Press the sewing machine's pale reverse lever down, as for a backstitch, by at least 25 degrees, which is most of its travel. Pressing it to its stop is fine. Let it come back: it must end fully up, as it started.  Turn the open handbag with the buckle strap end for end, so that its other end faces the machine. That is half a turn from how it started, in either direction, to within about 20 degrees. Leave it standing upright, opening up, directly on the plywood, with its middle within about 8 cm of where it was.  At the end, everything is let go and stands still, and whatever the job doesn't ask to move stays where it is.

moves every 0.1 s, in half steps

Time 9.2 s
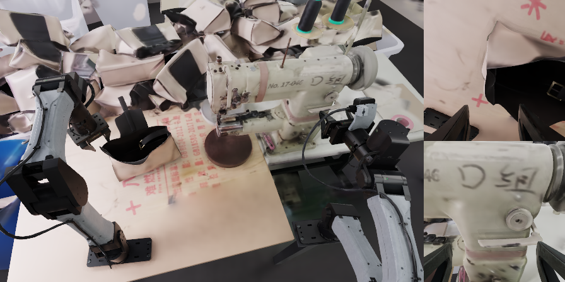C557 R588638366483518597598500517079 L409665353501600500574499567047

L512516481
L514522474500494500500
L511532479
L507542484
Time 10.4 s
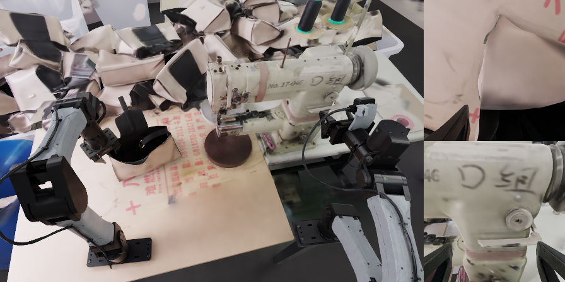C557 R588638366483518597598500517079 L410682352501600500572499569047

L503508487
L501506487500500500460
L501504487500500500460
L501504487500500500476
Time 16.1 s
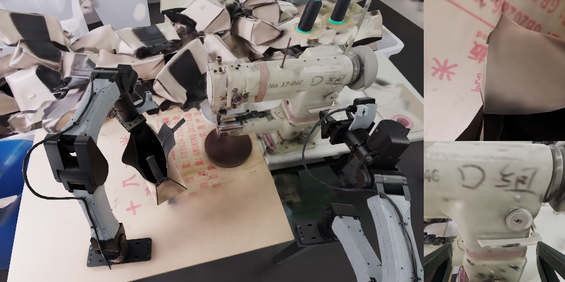C557 R588638366483518597598500517079 L433674373501600501566500425015

L542504521496556501490
L542506521498556500490
L541506519498556500490
L541504517496556501490
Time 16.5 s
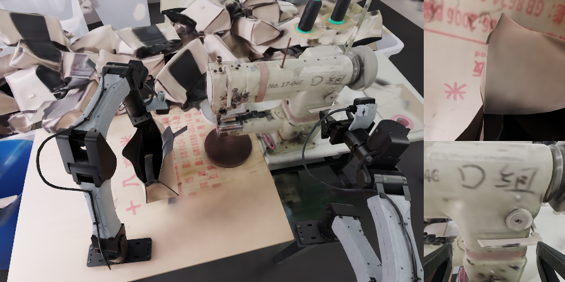C557 R588638366483518597598500517079 L439674378501600501544500410015

L541506515496556501490
L539506516497556503490
L538506512497556503490
L536506512497558503490
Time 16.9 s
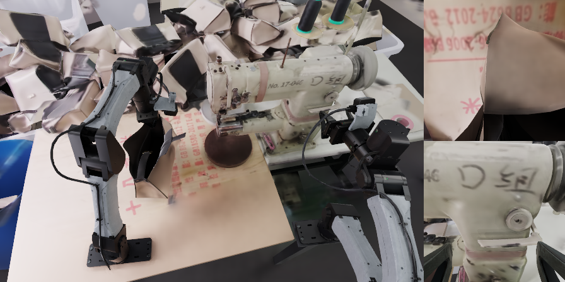C557 R588638366483518597598500517079 L446674381501600500517500402015

L533508511497558503490
L531508509497558503490
L529510508499556502490
L526510506499556502490
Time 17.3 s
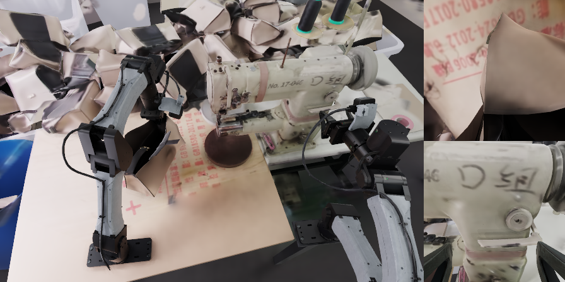C557 R588638366483518597598500517079 L451674384501600501490501401015

L523510503499556502490
L523512501499558504490
L520514499497558505490
L518516498497558505490
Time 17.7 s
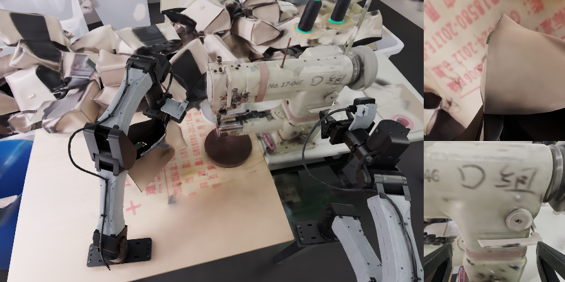C557 R588638366483518597598500517080 L454675386502600502463502407015

L514518497495558505490
L511518493496558507490
L507516494496552507490
L504514491496546507490
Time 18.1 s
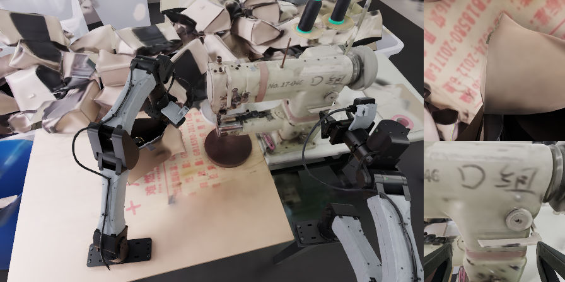C557 R588638366483518597598500517080 L456677386502600501440502420015

L500522492497530507490
L498528492497518507490
L495534489496510507490
L494518485496506507490
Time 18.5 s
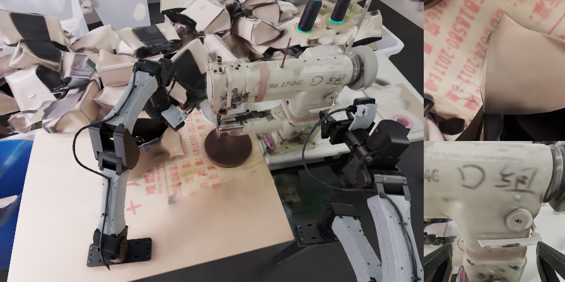C557 R588638366483518597598500517080 L457681386502600499433501426015

L494512485497504507490
L495512487497504507490
L494514485497502507490
L491514486499502506490
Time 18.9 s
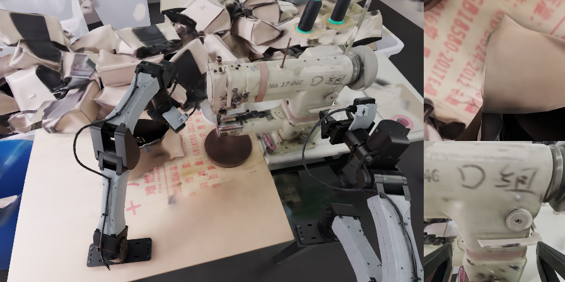C557 R588638366483518597598500517080 L458683386502600499432501427015

L491514486
L489512486497500507490
L489512486496500507490
L487512487496500507490
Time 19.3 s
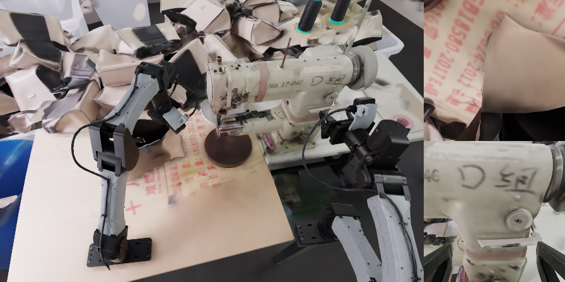C557 R588638366483518597598500517080 L458683386502600500432502427014

L489512486496500507490
L489512486496500507490
L489512486496500507490
L487512489496500507490
L488510493497500505490
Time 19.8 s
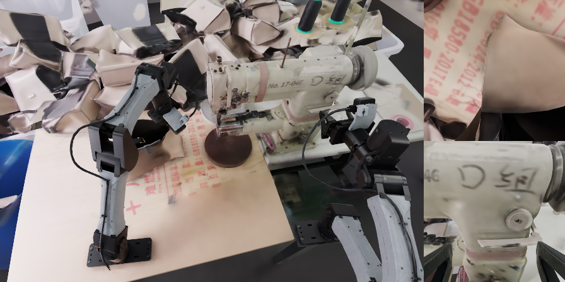C557 R588638366483518597598500517080 L458683386502600501431502427014

L490510492495500505490
L492510492495500505490
L492510494495500503490
L494510493
L494508493495500503531
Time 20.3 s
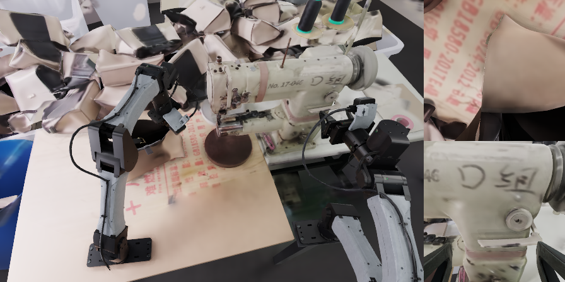C557 R588638366483518597598500517080 L458683385502600501431502427014

L494508493497500503531
L496506499499500502522
L502494510
L503478512
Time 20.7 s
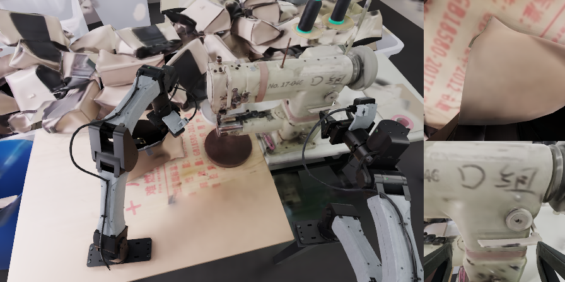C557 R588638366483518597598500517080 L456684383498600496431496428044

L503464512505500497500
L504438516513498495500
L505420519519498493500
L504404516526498490500
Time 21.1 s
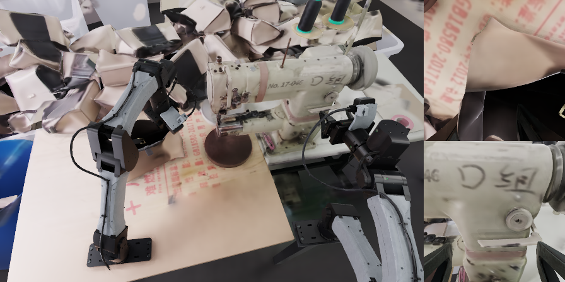C557 R588638366483518597598500517080 L456678382498600498431497428044

L505390511534498488500
L500382498540498487526
L497366488547498483526
L493376471547498483513
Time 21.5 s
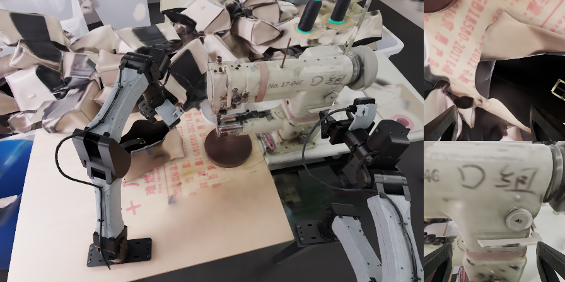C557 R588638366483518597598500517080 L456663382504599516431514429069

L488398460542500486500
L493438469524500490500
L496464484513500495500
L502482501507500496500
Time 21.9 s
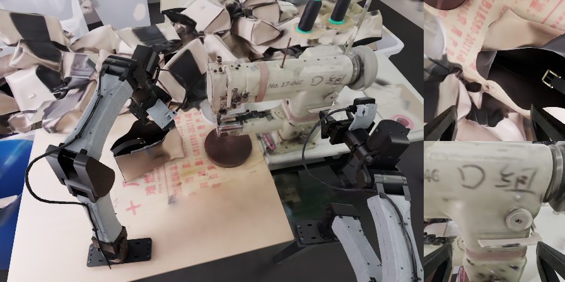C557 R588638366483518597598500517080 L454655377507596527432524431069

L503486503507500496500
L503484505507498496500
L503482503507498496500
L502482501507500496500
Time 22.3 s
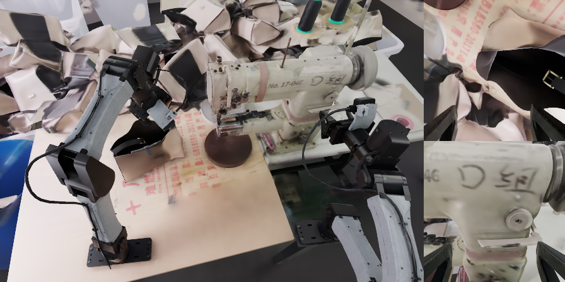C557 R588638366483518597598500517080 L454655377508596527432525431069

L502482501507500496500
L502484500
L500490498
hold
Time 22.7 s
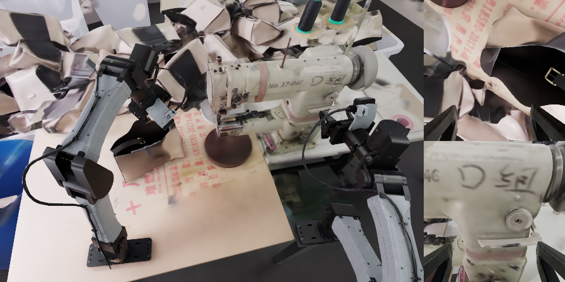C557 R588638366483518597598500517080 L454653377509595530432527432069

hold
hold
hold
hold
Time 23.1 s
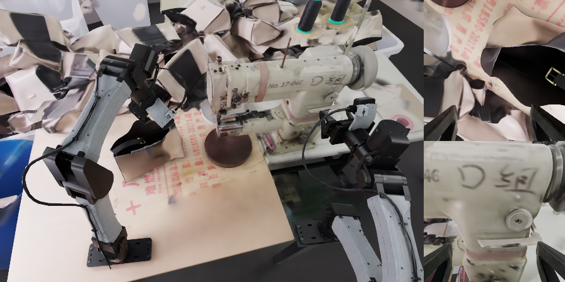C557 R588638366483518597598500517080 L454653377509595530432528432069

hold
hold
hold
hold
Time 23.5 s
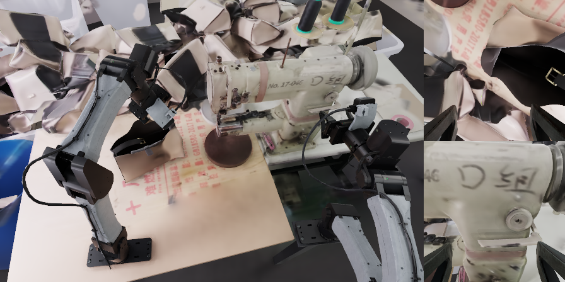C557 R588638366483518597598500517080 L454653377509595530432528432069

hold
hold
hold
hold
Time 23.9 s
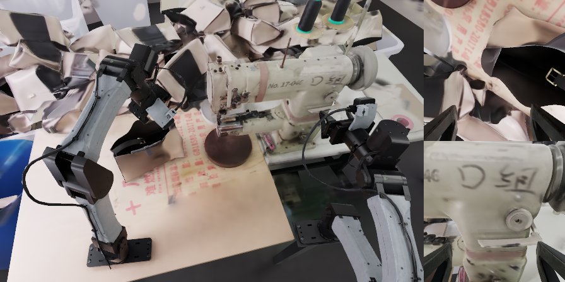C557 R588638366483518597598500517080 L455653377509595530432528432069

done
